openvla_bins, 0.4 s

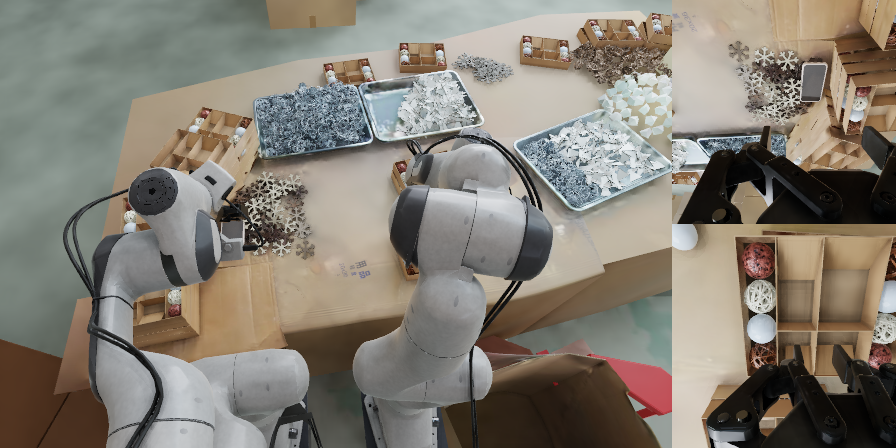R 321 -17 1188, 0 54 84, -96 22 -14, 35. L -264 -12 888, -3 10 99, -100 8 -4, 88. Camera 1125, -2 -54 -84

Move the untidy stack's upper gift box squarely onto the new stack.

129 137 123 128 128 128 103 128 128 128 128 128 128 255
